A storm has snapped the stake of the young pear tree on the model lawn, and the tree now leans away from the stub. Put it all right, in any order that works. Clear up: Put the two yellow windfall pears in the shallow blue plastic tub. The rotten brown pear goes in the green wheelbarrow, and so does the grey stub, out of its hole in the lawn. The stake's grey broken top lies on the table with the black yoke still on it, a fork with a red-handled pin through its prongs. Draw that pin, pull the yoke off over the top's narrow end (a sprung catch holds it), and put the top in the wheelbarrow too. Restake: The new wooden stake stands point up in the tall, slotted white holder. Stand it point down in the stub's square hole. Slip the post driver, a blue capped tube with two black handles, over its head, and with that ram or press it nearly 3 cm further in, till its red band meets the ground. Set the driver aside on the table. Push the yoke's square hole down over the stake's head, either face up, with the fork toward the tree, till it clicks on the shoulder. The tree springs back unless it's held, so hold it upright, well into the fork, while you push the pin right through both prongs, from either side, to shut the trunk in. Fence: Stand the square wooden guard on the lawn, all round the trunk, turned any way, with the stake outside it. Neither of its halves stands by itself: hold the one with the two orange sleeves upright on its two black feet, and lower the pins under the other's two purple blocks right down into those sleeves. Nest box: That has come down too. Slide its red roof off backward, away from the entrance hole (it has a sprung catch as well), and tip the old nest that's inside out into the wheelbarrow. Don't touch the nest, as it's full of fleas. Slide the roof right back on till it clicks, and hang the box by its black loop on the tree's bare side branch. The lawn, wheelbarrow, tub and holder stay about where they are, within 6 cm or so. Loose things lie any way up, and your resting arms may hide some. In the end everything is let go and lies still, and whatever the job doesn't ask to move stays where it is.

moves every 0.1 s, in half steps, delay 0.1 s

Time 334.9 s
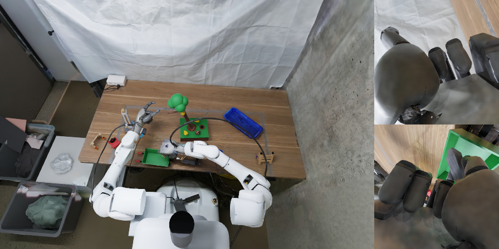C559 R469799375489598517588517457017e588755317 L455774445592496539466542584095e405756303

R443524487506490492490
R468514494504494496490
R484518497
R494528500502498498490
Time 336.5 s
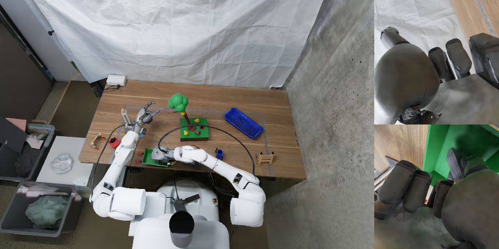C559 R459812373493598521592515463017e578757320 L455774445592496539466542584095e405756303

R502502500500500498518
R502502500500500498518
R500502500500500500512
hold
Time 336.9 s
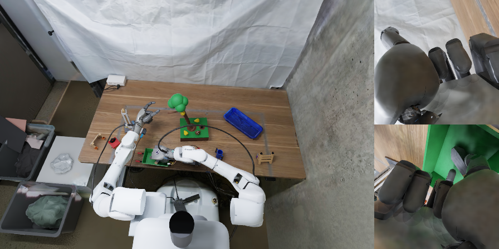C559 R459812373493598521592514463028e578757320 L455774445592496539466542584095e405756303

hold
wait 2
R497490490
R497478480
R496462472500500502520
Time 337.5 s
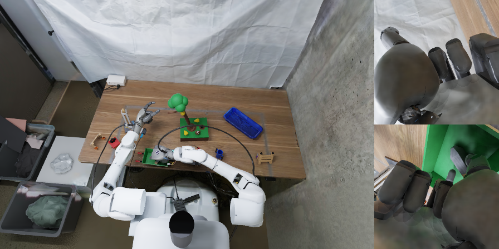C559 R459811372494598521592514463029e578757319 L455774445592496539466542584095e405756303

R504456472500502502520
R531460490496506502510
R556464507494510504500
R557476519498510502500
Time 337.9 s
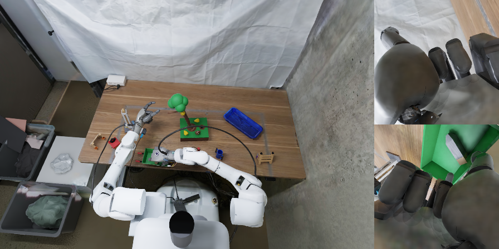C559 R461803367492598519591515461047e582758317 L455774445592496539466542584095e405756303

R557480519498510502500
R561480519494510504500
R574478526494514504500
R570482538494516502500
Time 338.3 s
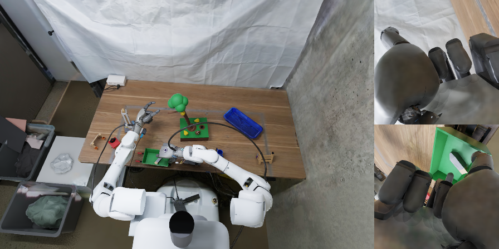C559 R473799370491598516588515454047e591755314 L455774445592496539466542584095e405756303

R565486544494514504500
R561490549494514504500
R559494557494516502500
R553496559494516502500
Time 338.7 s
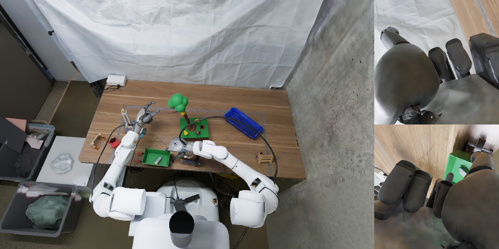C559 R484797378490599513583515446047e598752312 L455774445592496539466542584095e405756303

R552496565494516504500
R554494567494516504500
R554494567494516504500
R554494565494516504500
